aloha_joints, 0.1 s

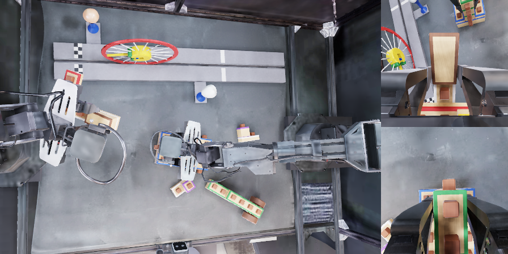R joints 3 17 11 -15 31 24, -11 48 84, 9 50 -86, 99 -16 1, 31. L joints 12 -49 44 0 57 33, 56 236 251, 12 -59 -80, -91 25 -32, 31. Camera -4 197 870, 7 -27 -96, -2 -96 27
[0.211, -0.848, 0.766, 0.002, 1.000, 0.570, 0.48, 0.060, 0.304, 0.200, -0.258, 0.536, 0.415, 0.48]

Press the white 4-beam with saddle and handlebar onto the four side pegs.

[0.151, -0.956, 0.819, 0.085, 0.827, 0.488, 0.00, 0.093, 0.254, 0.195, -0.252, 0.582, 0.337, 0.00]
